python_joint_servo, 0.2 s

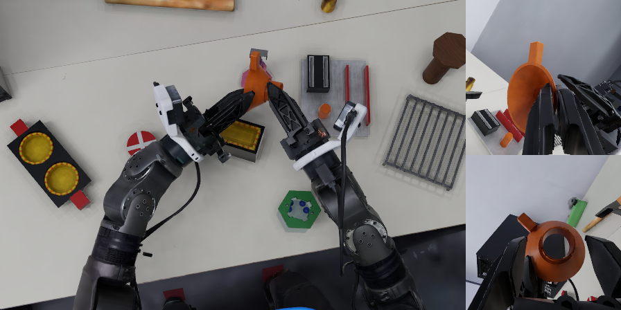R joints -16 -16 8 -26 92 7 -23, 362 -84 195, 94 32 7, 17 -28 -94, 51. L joints -45 25 -24 15 -76 19 -32, 361 -39 209, 40 -88 27, -79 -18 58, 5. Camera 77 36 958, 26 -5 -96, -20 -98 0
right.servo_j([-0.276, -0.285, 0.136, -0.448, 1.613, 0.116, -0.405])
right.gripper.move(0.051)
left.servo_j([-0.790, 0.434, -0.414, 0.256, -1.319, 0.336, -0.560])
left.gripper.move(0.005)

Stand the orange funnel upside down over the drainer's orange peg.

right.gripper.move(0.048)
left.gripper.move(0.000)
